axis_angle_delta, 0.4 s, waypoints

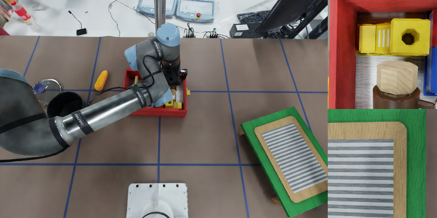R 265 -674 252, -3 8 -100, 30 -95 -8, 43. L 597 -76 105, 2 -11 -99, 1 99 -11, 54. Camera 188 -20 788, 36 -1 -93, 0 -100 1

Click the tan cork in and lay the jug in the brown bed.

right position: 0.0 0.0 0.0; gripper: 4.4
left position: 0.1 0.0 -3.0; rotation: -0.09 1.00 -0.01 1.7; gripper: 1.5
